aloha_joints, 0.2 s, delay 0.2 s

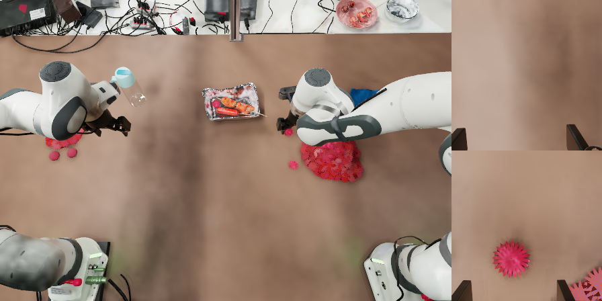R joints 13 27 18 -123 -17 148 32, 481 -221 47, 0 0 -100, 17 -99 0, 76. L joints -14 -13 -2 -151 0 138 -17, 400 416 181, 0 0 -100, 1 -100 0, 87. Camera -2 4 1070, 36 3 -93, 2 -100 -2
[-0.253, -0.231, -0.039, -2.637, 0.000, 2.407, -0.292, 0.99, 0.226, 0.476, 0.318, -2.143, -0.290, 2.587, 0.567, 0.86]

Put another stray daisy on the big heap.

[-0.253, -0.231, -0.039, -2.637, 0.000, 2.407, -0.292, 1.00, 0.256, 0.589, 0.283, -2.066, -0.325, 2.615, 0.590, 0.86]
